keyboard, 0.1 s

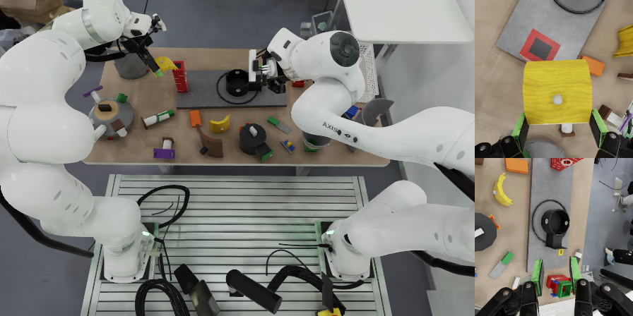R 95 683 610, -37 78 51, -17 -60 78, 32. L -282 814 734, 32 95 -3, 54 -21 -81, 74. Camera 1009, 2 91 43, 100 -2 0

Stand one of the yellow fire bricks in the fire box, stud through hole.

R> a9 r2 i1 q1 x1 L> d22 r5 s8 k3 e1 l2 x40
